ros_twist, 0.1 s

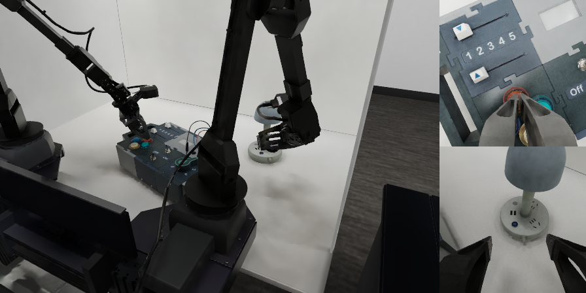R 342 -320 126, 68 49 -54, 60 -80 3, 66. L 237 63 106, 32 -31 -90, -69 -72 0, 0. Camera -410 -490 548, 78 36 -51, 41 -91 0

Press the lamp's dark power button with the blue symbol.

right_twist: {linear: {x: 0.005, y: -0.001, z: -0.001}, angular: {x: 0.00, y: 0.00, z: 0.00}}
right_gripper: {position: 0.068}
left_twist: {linear: {x: 0.006, y: 0.001, z: 0.021}, angular: {x: 0.00, y: 0.00, z: 0.00}}
left_gripper: {position: 0.000}
